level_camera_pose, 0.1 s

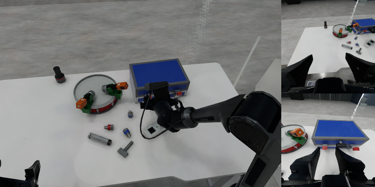R 67 609 508, -16 50 85, 98 1 18, 45. L -308 500 175, -12 57 81, 99 0 14, 99. Camera 723, 1 76 65, 100 -2 0
R517652377484550585598501518045 L423625294488557581599500514099

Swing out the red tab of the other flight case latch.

R515656376483553583598500520045
